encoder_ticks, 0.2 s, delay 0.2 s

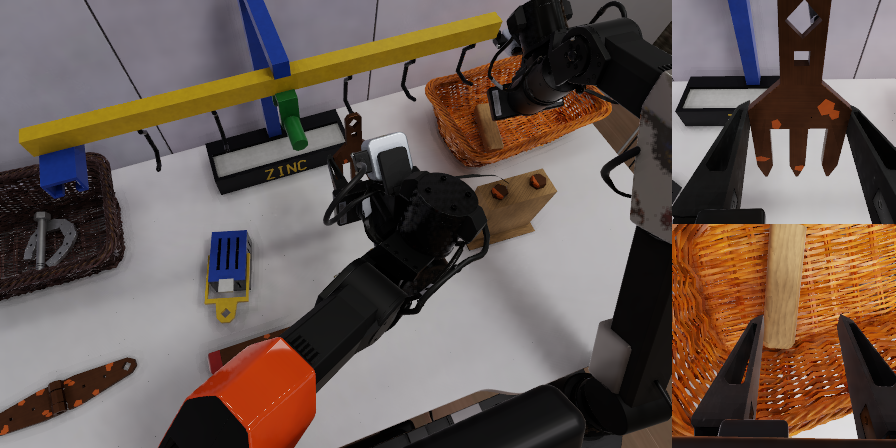R joints -5 120 -108 48 -10 2, 460 -400 103, 43 -22 -88, -19 -97 15, 44. L joints -64 130 -110 -3 62 -15, 386 -83 211, 98 0 -21, 0 -100 -2, 56. Camera 89 50 655, 43 -16 -89, -34 -94 0
1989,3417,823,2597,1939,2069,44,1321,3527,795,2017,2754,1874,56

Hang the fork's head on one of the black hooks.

1993,3373,751,2671,1933,2068,45,1319,3554,758,2028,2756,1869,15
